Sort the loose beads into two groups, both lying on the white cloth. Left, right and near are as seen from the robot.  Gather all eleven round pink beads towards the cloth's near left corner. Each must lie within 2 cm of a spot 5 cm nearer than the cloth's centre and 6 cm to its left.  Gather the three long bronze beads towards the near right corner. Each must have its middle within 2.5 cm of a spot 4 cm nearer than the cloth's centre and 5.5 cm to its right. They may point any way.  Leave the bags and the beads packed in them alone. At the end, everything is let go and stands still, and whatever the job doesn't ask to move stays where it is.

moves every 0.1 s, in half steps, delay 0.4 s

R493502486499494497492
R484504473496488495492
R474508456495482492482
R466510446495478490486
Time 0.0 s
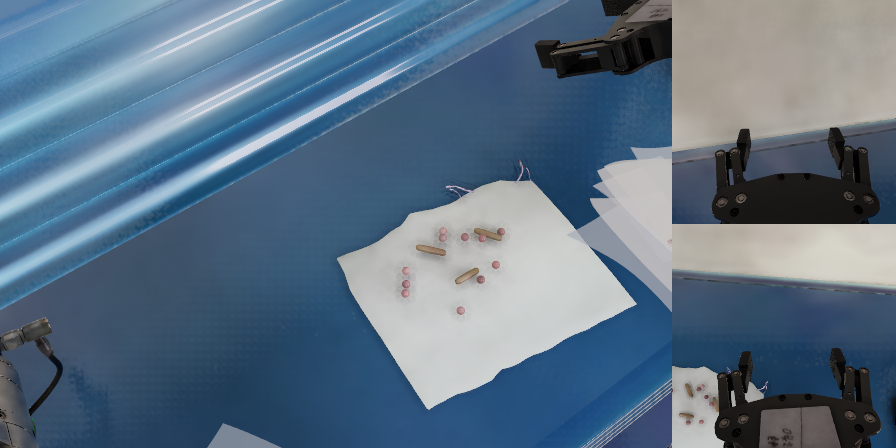C554 R541606374442557558571501571070e634601289 L436609331455525585588500547070e511604209

R458520432494472487476e521482545
R454526427494468487483e521478552
R458538425494466484473
R456546421492466483481
R457552424494468484486
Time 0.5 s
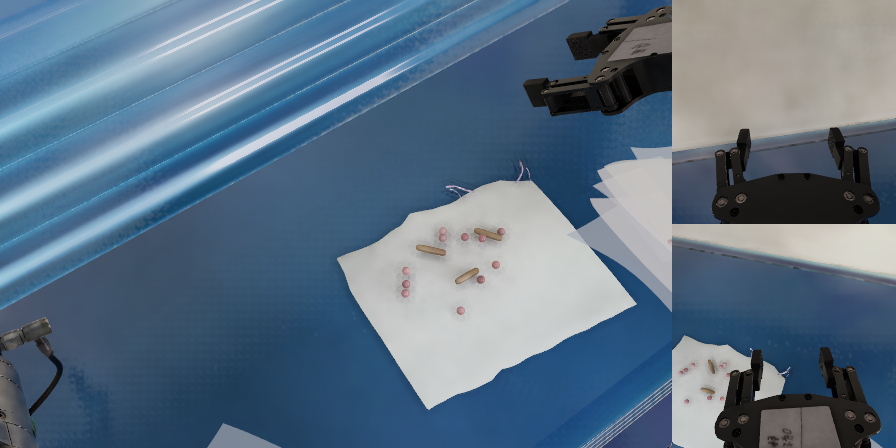C554 R535609364439564547560500580048e635600293 L436609331455525585588500547070e511604209

R459556430495468485495
R464554438494472487500
R469548449496478488500
R478534464498484492500
R484524473499488494500e496482536
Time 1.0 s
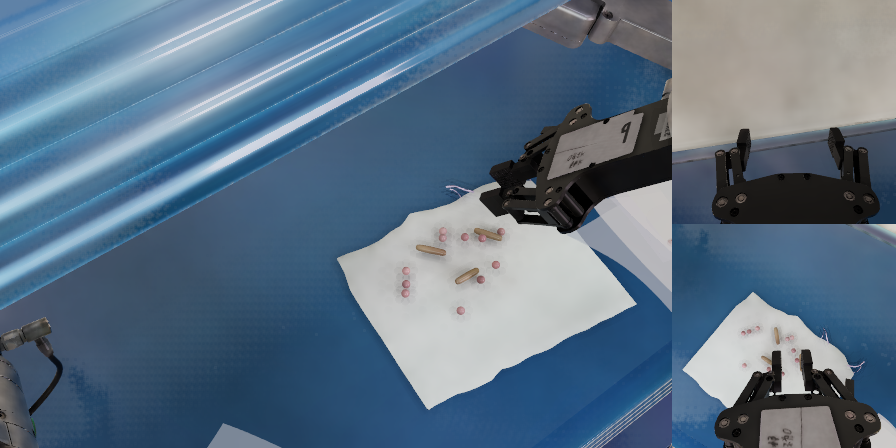C554 R524620344437574524535499594017e637595305 L436609331455525585588500547070e511604209

R492512490e500484529
R501506503
hold
hold
hold
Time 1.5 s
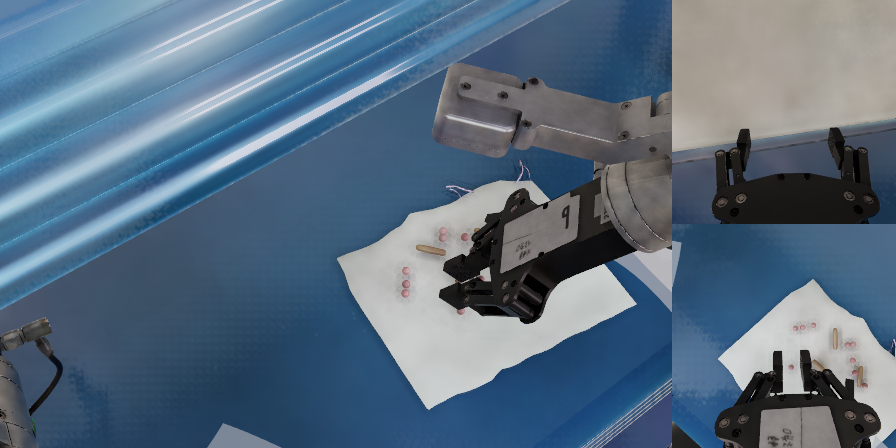C554 R518629333440579512520501598016e634593312 L436609331455525585588500547070e511604209

R503516499
R506534499
R507536497
R507528497
R502518497e508486517
R504518498e508484520
R503514502
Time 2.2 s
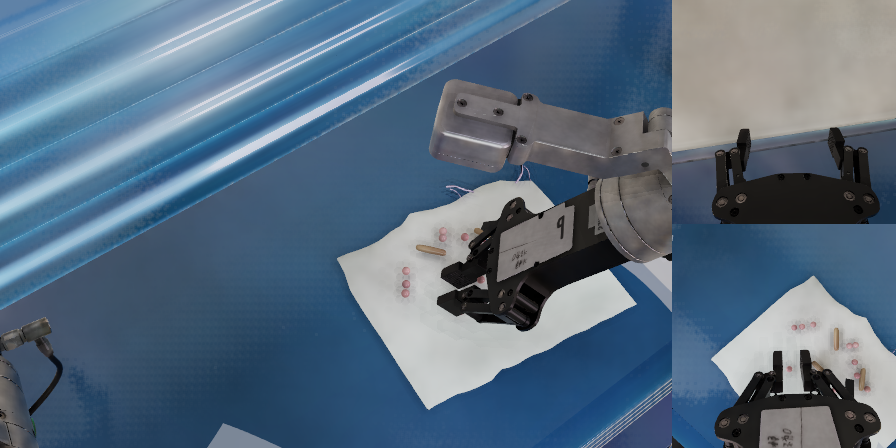C554 R518633334440579512519500598016e635591314 L436609331455525585588500547070e511604209

R502510501
R500506500
R503506499
R503506499
R503506499
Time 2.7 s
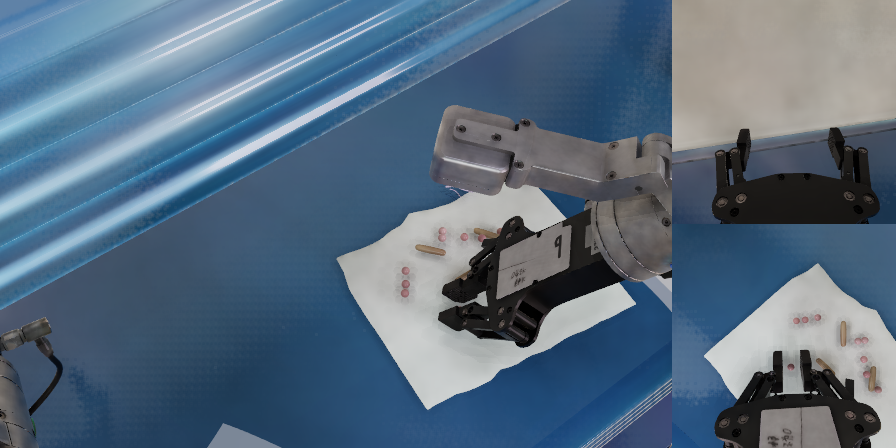C554 R518637333440579512519500598016e637589316 L436609331455525585588500547070e511604209

R503506499
R503506499
R503506499
R503506499
R501498498
R500492500
R498498499498500499494
R496504499499502502494
R496504499499502502492e501488517
R497504498e501484520
hold
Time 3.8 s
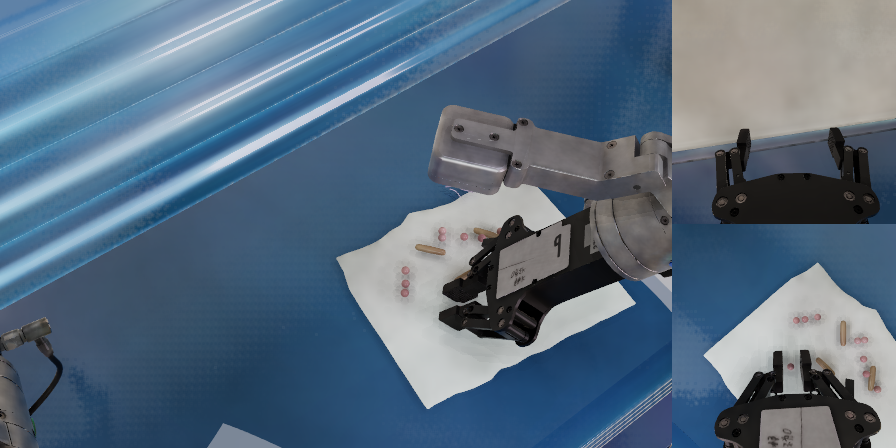C554 R518637334441580512519500598014e637589316 L436609331455525585588500547070e511604209

hold
R503488499
R503474499
R497476501500500500507e499488516
R494486501e500488514
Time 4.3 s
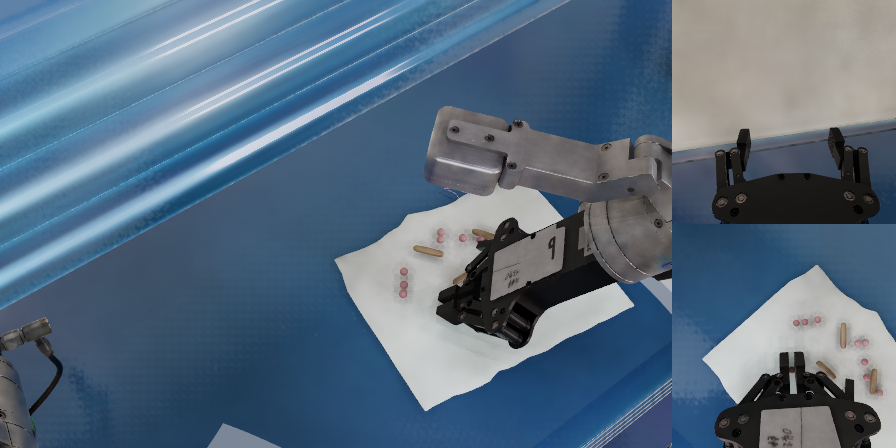C554 R517637333440579512520500598005e636588319 L436609331455525585588500547070e511604209

R499494502
hold
hold
R497496498
hold
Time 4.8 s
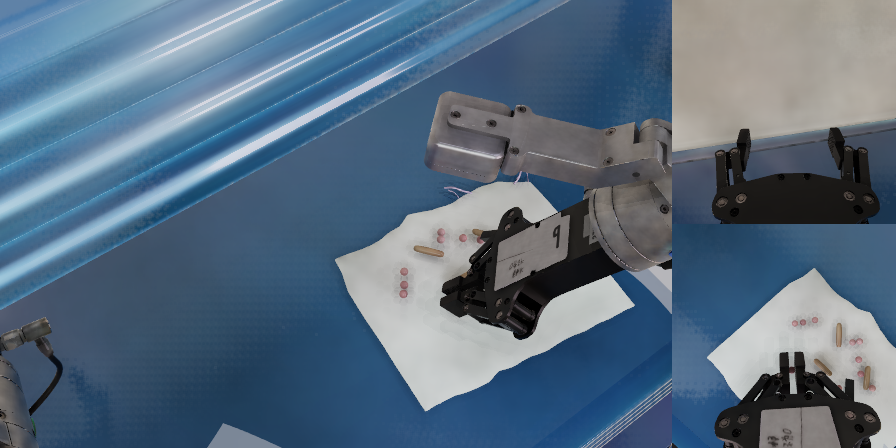C554 R518634334441580512520500598005e636587320 L436609331455525585588500547070e511604209

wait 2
R502500468
R506500437
R505506422
R505508434e508504488
R505514463e507492507
R505518489
R502514504
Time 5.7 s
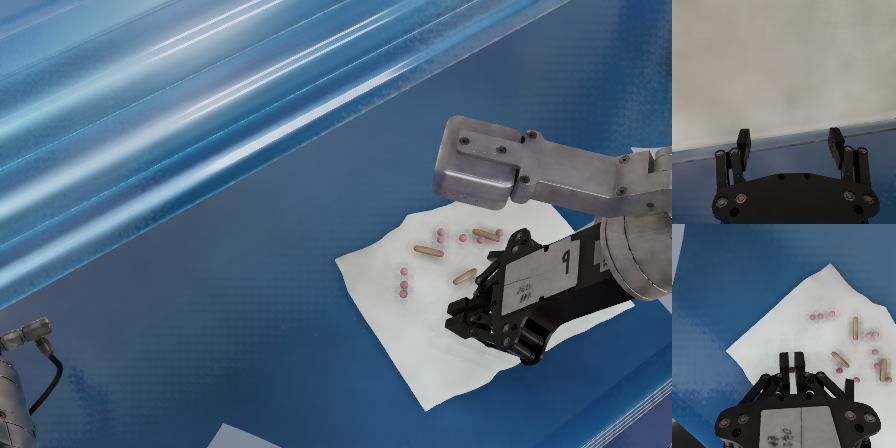C554 R518634327441579513520499598005e637588318 L436609331455525585588500547070e511604209

R502508504
hold
hold
hold
R501500503502500501514
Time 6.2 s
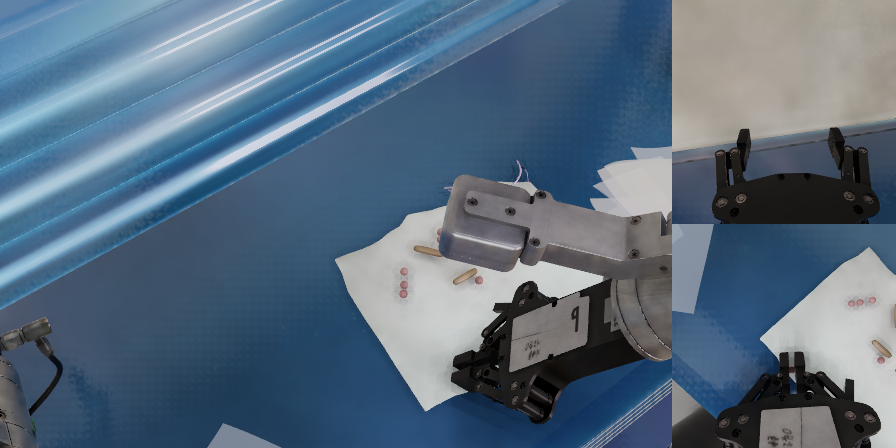C554 R519636320441580511520501598005e638588317 L436609331455525585588500547070e511604209

R501500503502500501508
R501490503
R498478503e497486519
R484476528500494500521e487474542
R476486551502488501521
R464494577503488499514
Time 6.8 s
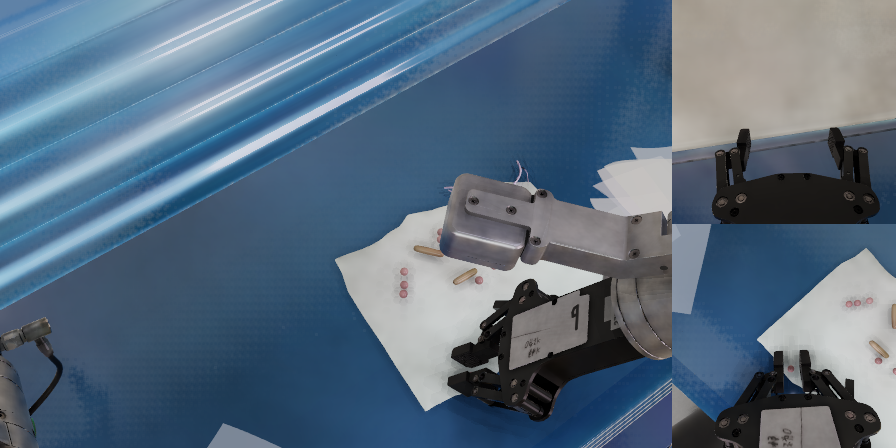C554 R519636320440579512520500598014e638588318 L436609331455525585588500547070e511604209

R457498587503488499500
R460494576504490501500
R469494559503492502500
R482498527
R494500513e492488512
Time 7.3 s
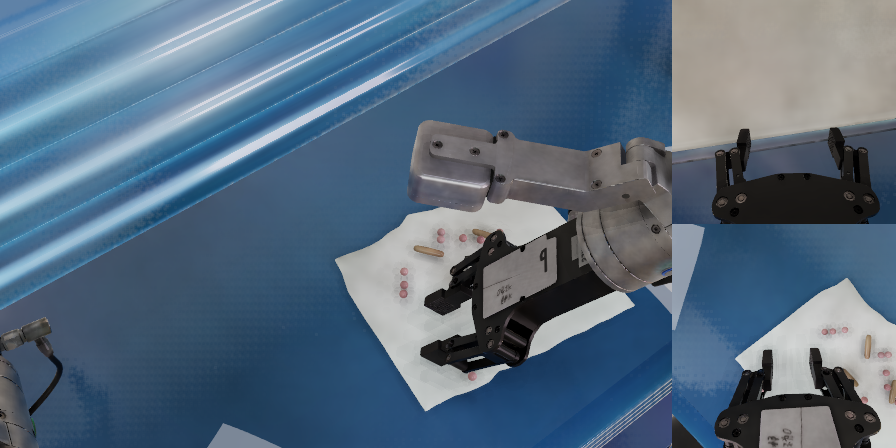C554 R514634330440580506511501599033e634582327 L436609331455525585588500547070e511604209

Re496492507
hold
hold
hold
hold
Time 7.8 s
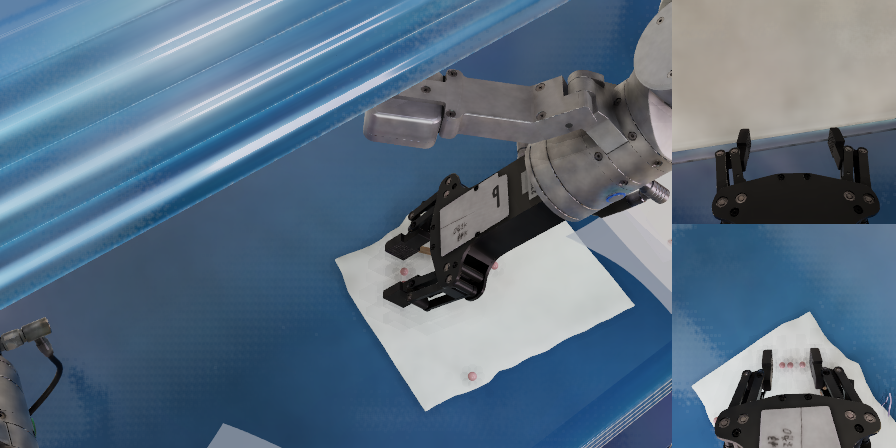C554 R509633339439579504506500600034e629577333 L436609331455525585588500547070e511604209

R500510500
R502522501
R503522499499500497494
R501514496499500497494
R496504495500500500489
R498504496500498500492
R498504496500498500488
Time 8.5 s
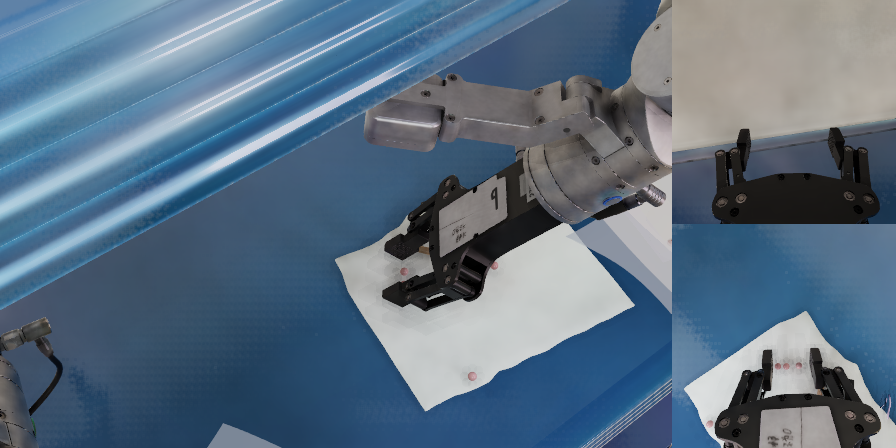C554 R509635340439579504507500600033e629577333 L436609331455525585588500547070e511604209

R497504498500500500492
R498502499500500500495
Re500490507
R499488497e501486510
R503474499
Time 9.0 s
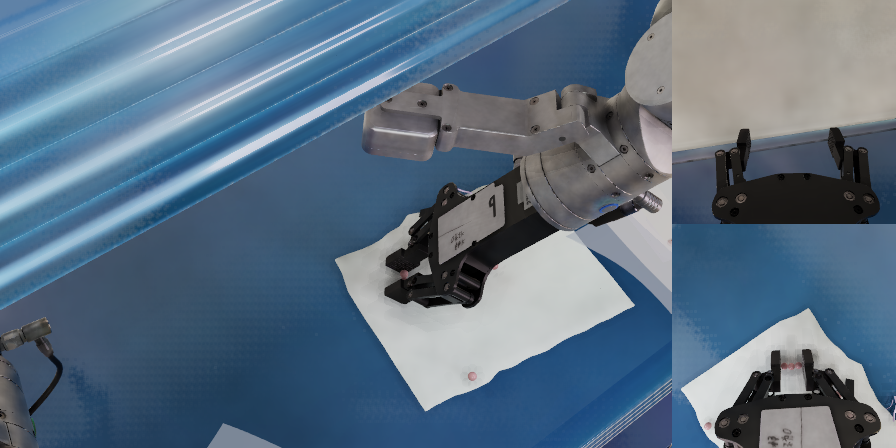C554 R509637339439579504507500600018e628577333 L436609331455525585588500547070e511604209

R498476499500500500507
R497488501
R496496499
R497496498
R497496498
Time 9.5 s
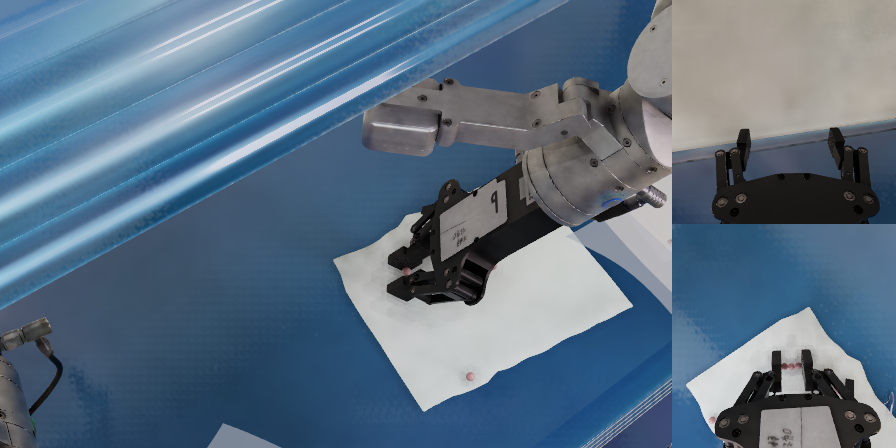C554 R509635339440580504506500600018e628576334 L436609331455525585588500547070e511604209

R497496498
R497496498
hold
hold
hold
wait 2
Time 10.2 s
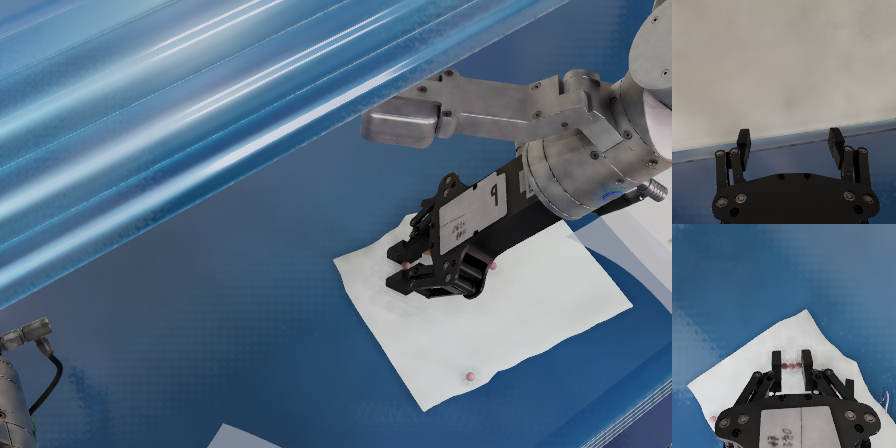C554 R509634339440580504507500600018e628576334 L436609331455525585588500547070e511604209

R514500475
R526500450
R539504430
R543504423
R537508436
R530510450
R517516478
R508522491
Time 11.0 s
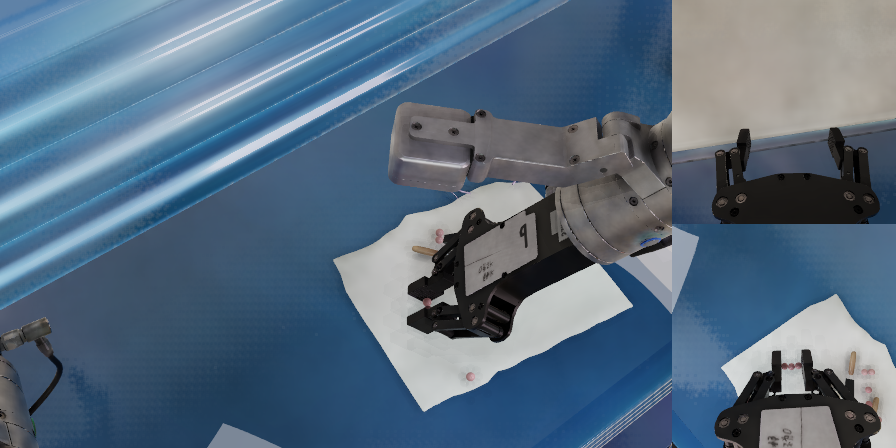C554 R513633329439579505507499600018e632577332 L436609331455525585588500547070e511604209

R504516501e503492507
R504510501e503492507
R504502505
R504502505
R504502505
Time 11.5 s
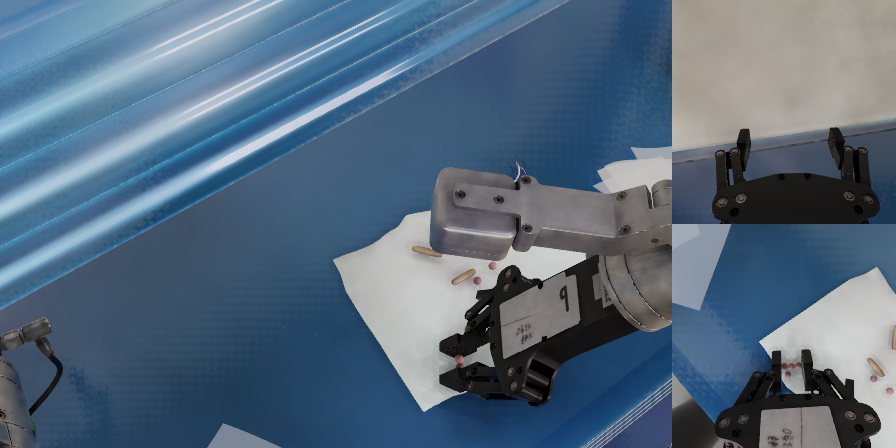C554 R517635321439579504507500600018e637579329 L436609331455525585588500547070e511604209

R502502504
R502502504
hold
hold
hold
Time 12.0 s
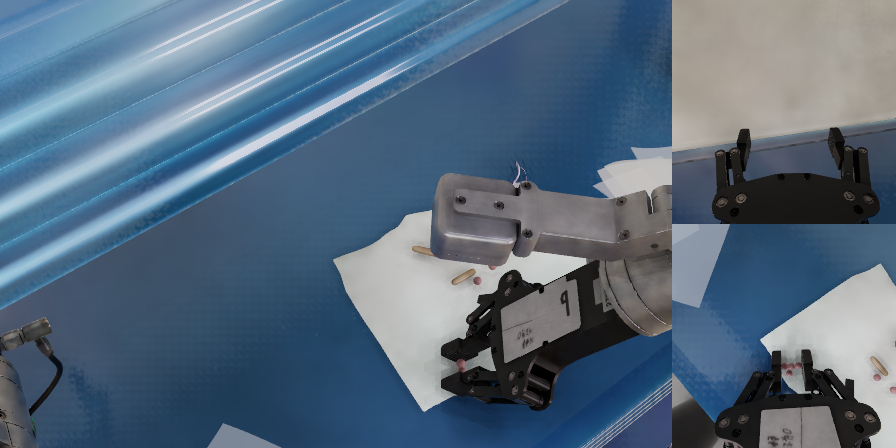C554 R518636321440580504507500600018e636578329 L436609331455525585588500547070e511604209

hold
R500500500502500501514
R500500500502500501508
R500490500
R499478502
R498480518499484502489
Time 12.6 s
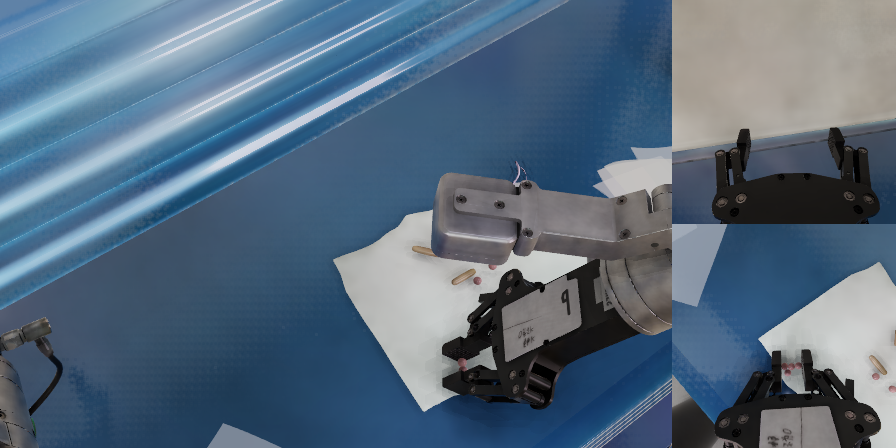C554 R518636321440580504507500600019e637578329 L436609331455525585588500547070e511604209

R497490529501468503489
R504500560504456501493
R505500565503448499500
R506500578506448499500
R502500573506450499500
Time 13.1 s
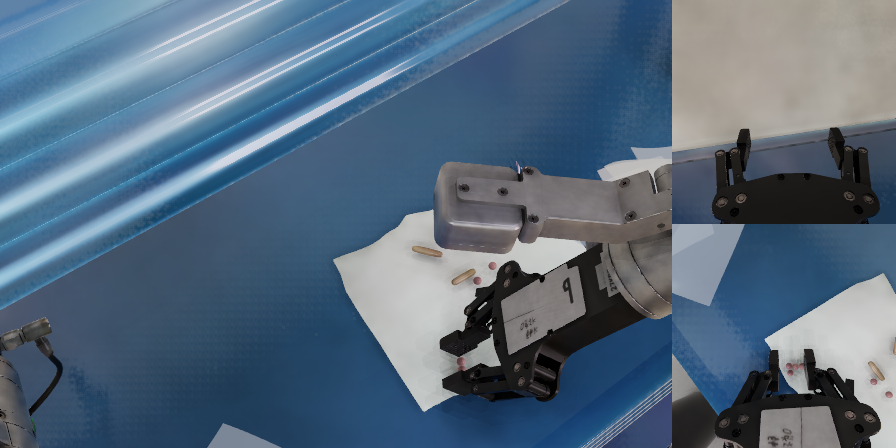C554 R518633321439579497497501600020e636574332 L436609331455525585588500547070e511604209

R499500557503462499500
R497498541503474499500
R498500518503488499500
R496500507
hold
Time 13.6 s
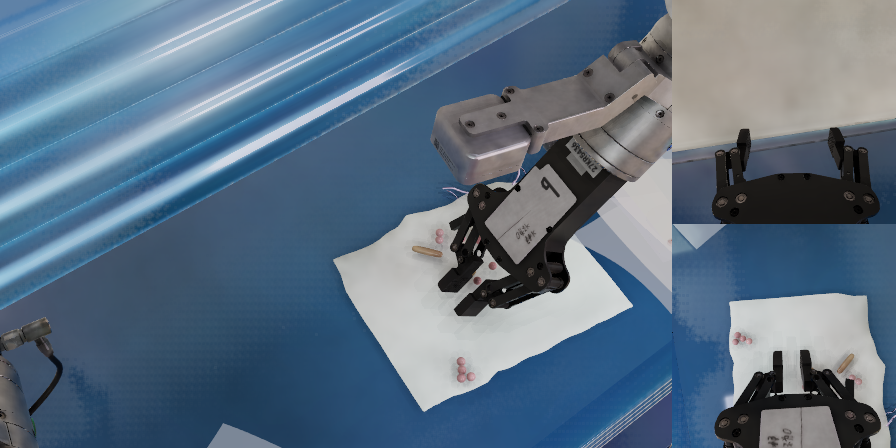C554 R519634335446579471453501588016e632561342 L436609331455525585588500547070e511604209

hold
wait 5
R500510500500498500500
R500522500
R501522498498498499494
R502516497498498499494
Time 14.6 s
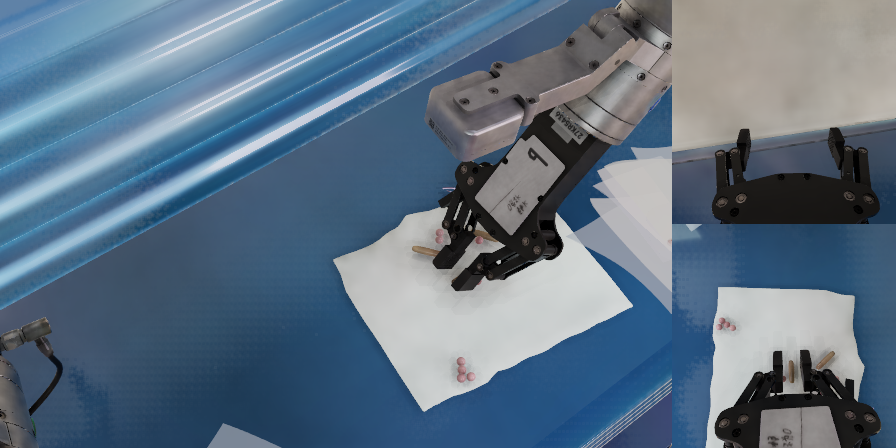C554 R519634338449580468446500584016e628560343 L436609331455525585588500547070e511604209

R499508497500500500492
R501506496500500500495
R501504496
R502502494
R502488497
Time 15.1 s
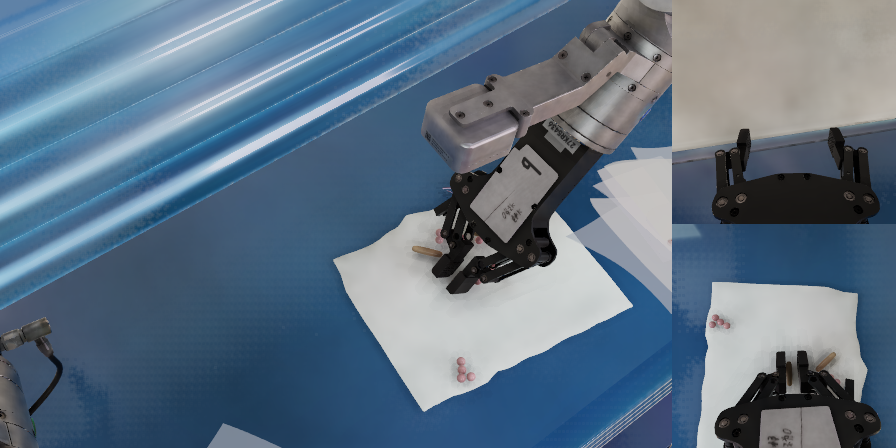C554 R519637339449579467445499584009e627561343 L436609331455525585588500547070e511604209

R502476497
R500478500
R500488500
hold
hold
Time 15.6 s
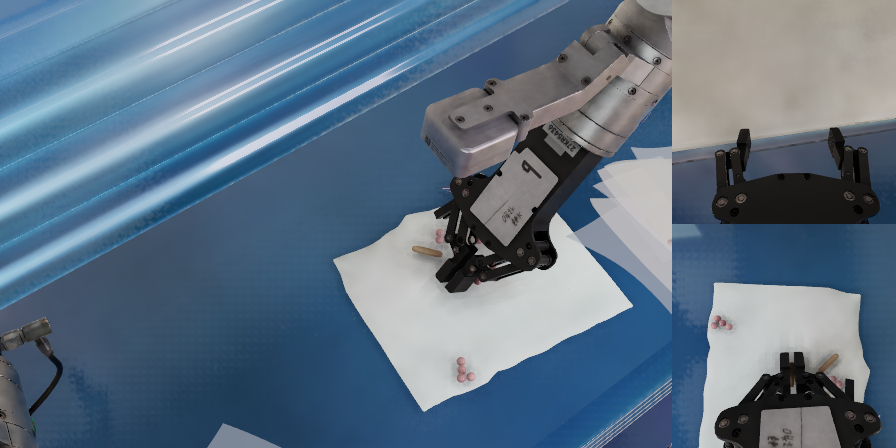C554 R519636338449580467445499583004e627561343 L436609331455525585588500547070e511604209

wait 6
R524500504
R549500506
R567502511
R574502510
R564506508
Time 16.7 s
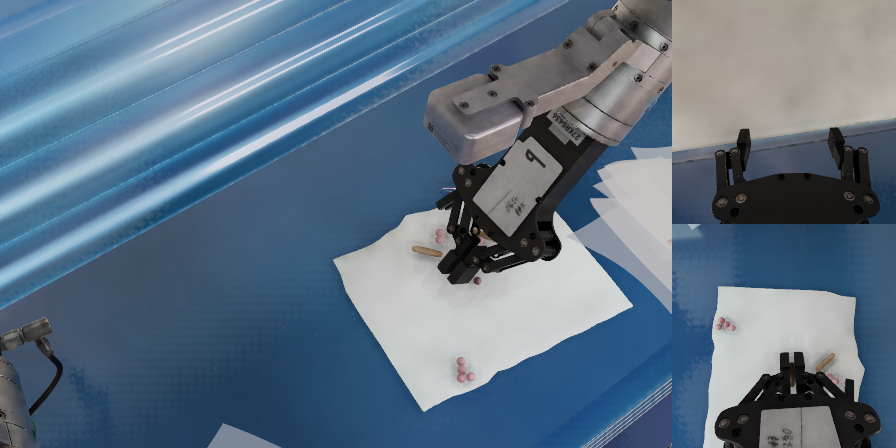C554 R519634338449579467445499583004e629559343 L436609331455525585588500547070e511604209

R549510506
R526516500
R512522500
R503516499
R501508498
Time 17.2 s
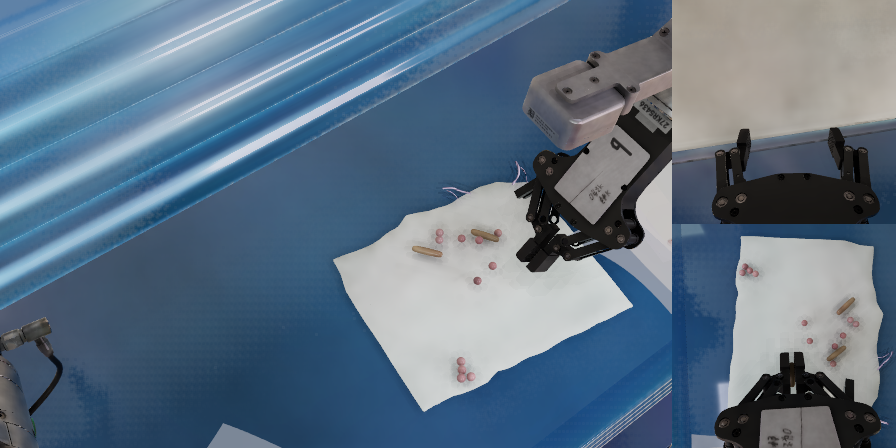C554 R534634341449579467445499584004e640556341 L436609331455525585588500547070e511604209

R498504499
R498504499
R500504500
R500504500
hold
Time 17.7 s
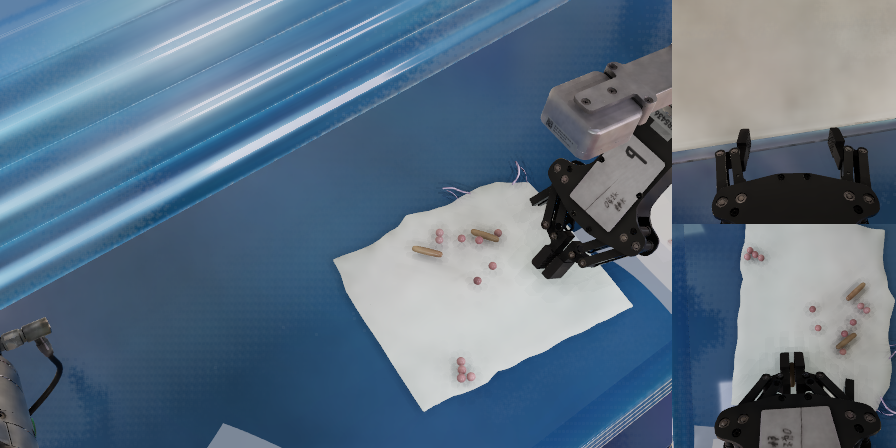C554 R536636341449579467445500584004e642555340 L436609331455525585588500547070e511604209

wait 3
R500500500500500500508
R500500500500500500508
R500488500500500500506
R497478501
R478478512500506500500
R459486523499512502500
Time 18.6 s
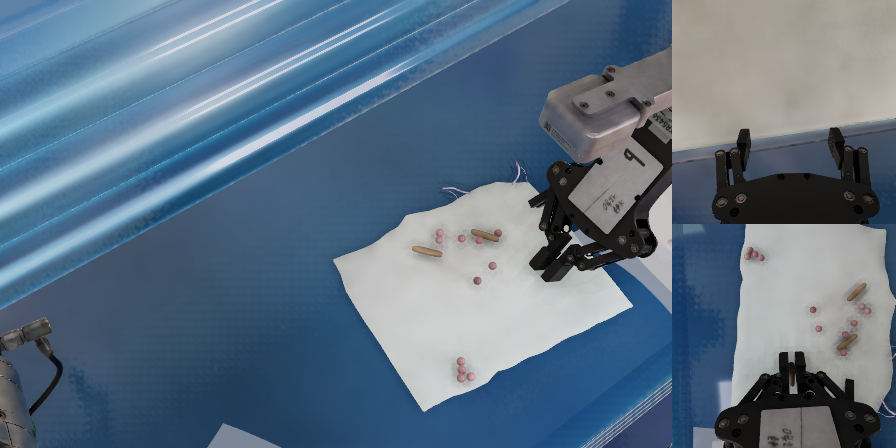C554 R536637341449579467445499584008e641556340 L436609331455525585588500547070e511604209

R438492529499516502500
R429494532502518501500
R439492524501512503500
R453492517499508502500
R475494512500506500500
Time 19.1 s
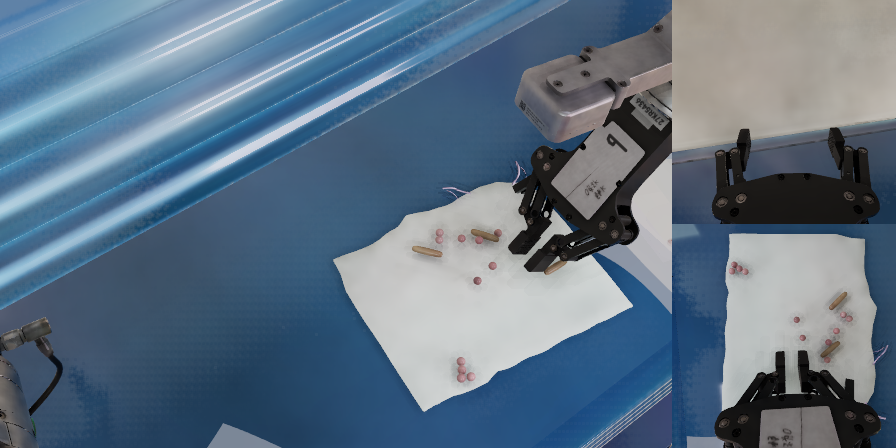C554 R531635343448580470450500587011e639556341 L436609331455525585588500547070e511604209

R488492504
R498494503
R497494501
R497494501
R499496502
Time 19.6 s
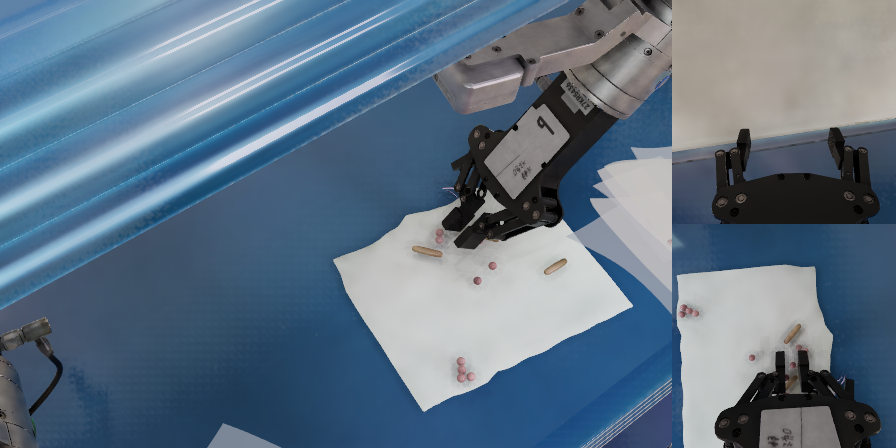C554 R521634348446580475458500591011e630559343 L436609331455525585588500547070e511604209

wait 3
R500510500
R500520500
R501524498
R501520496
R499514497500500500494
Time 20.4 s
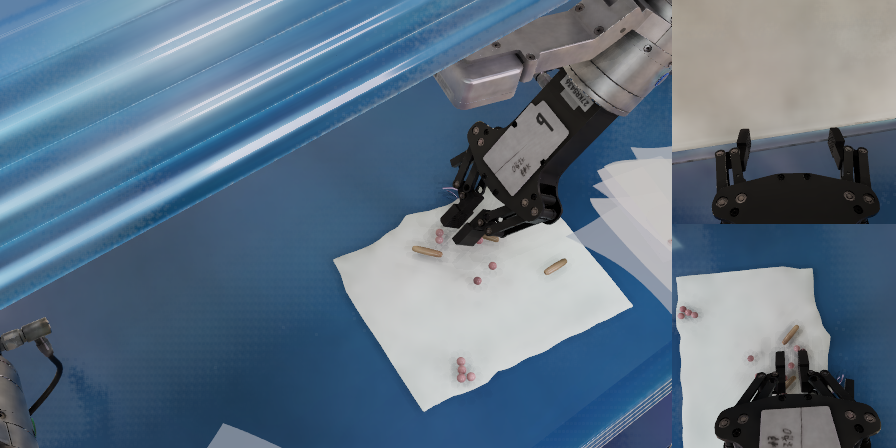C554 R520634348445580475458500591011e630559343 L436609331455525585588500547070e511604209

R499512497500500500494
R502508497
R502506497
R502492497
R502480497
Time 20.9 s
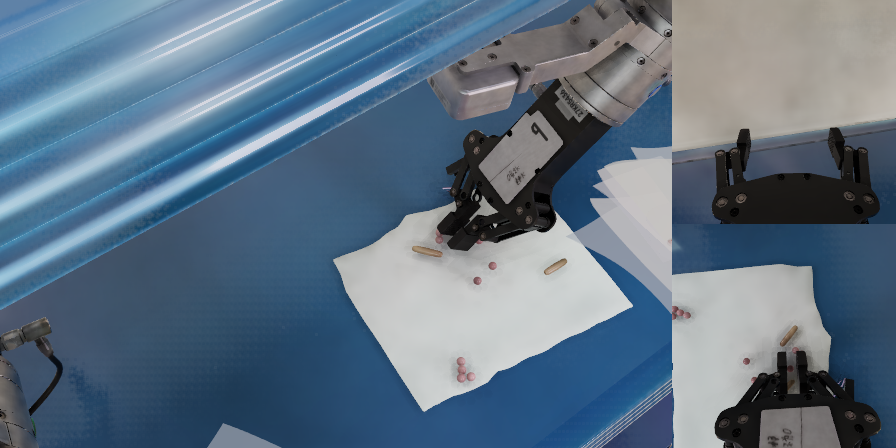C554 R520636348444579475458499591007e630560343 L436609331455525585588500547070e511604209

R500480500
R499490502
hold
hold
hold
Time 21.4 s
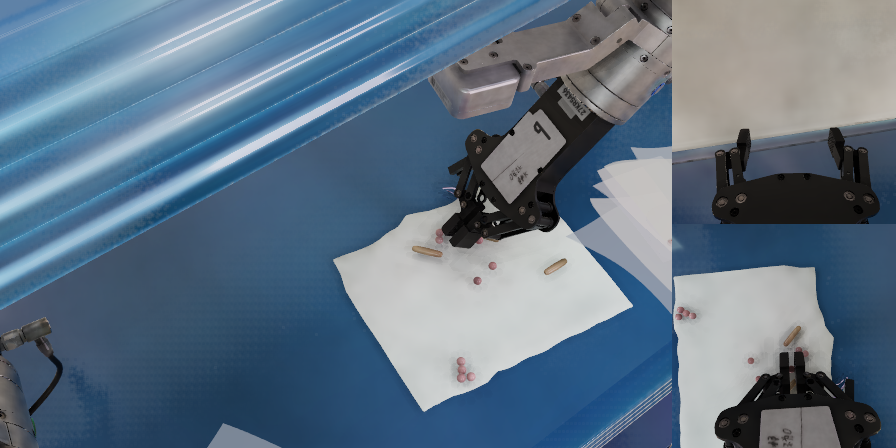C554 R520635348445580475458500591005e630560343 L436609331455525585588500547070e511604209

R499500466
R496500433
R495500401
R496500392
R495502409
R498506430
R498506463
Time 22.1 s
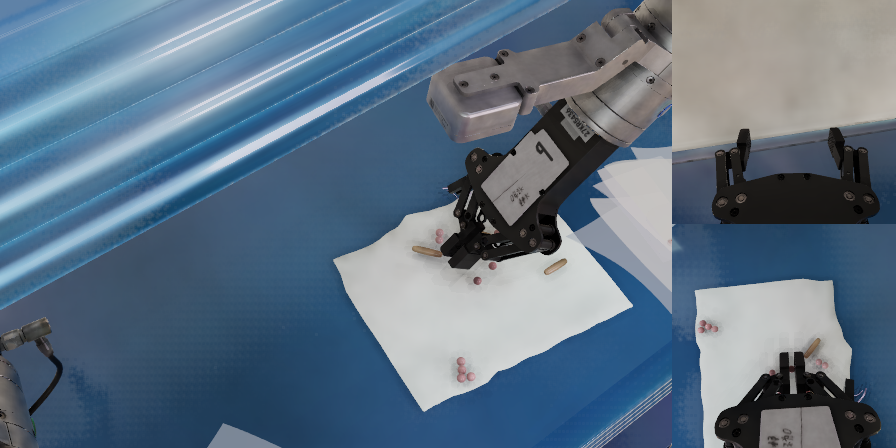C554 R519634340445580476459499591005e632560342 L436609331455525585588500547070e511604209

R499504483
R499504497
hold
hold
hold
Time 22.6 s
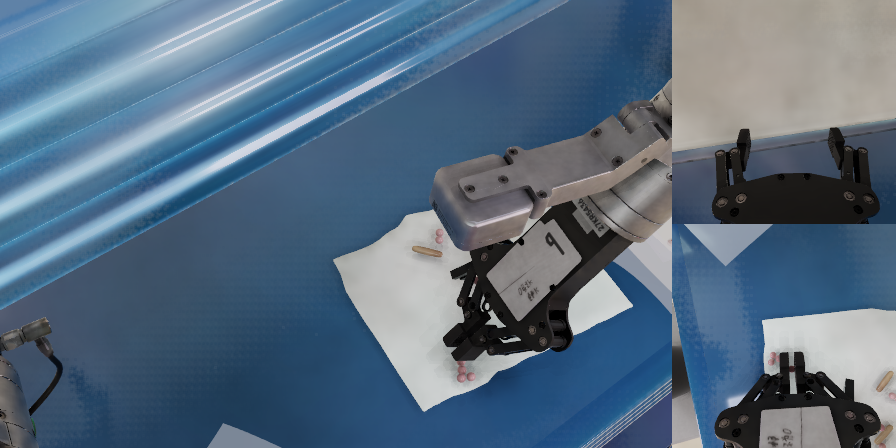C554 R519635324445579475458499591005e633563340 L436609331455525585588500547070e511604209

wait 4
R500500500500500500508
R500498500500500500508
R499494502500500500506
R499490504
R505490522
R511490541
R516494563
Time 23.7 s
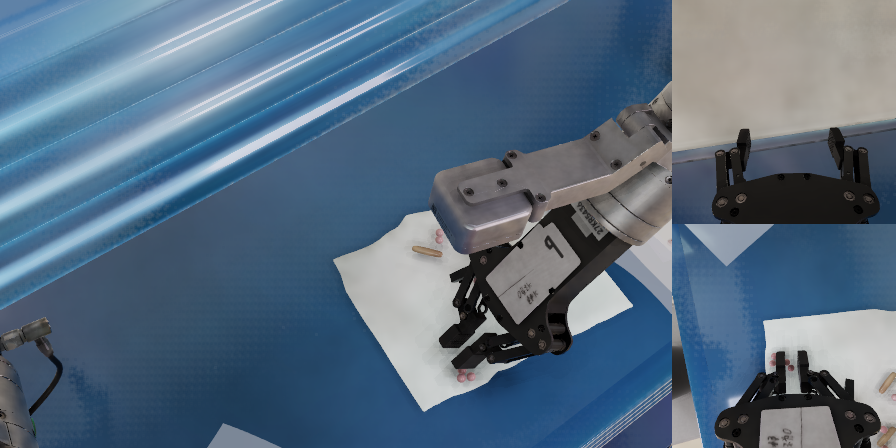C554 R519635323445579475458500591011e633563340 L436609331455525585588500547070e511604209

R516496570
R513496561
R510496547
R504496527
R501498513
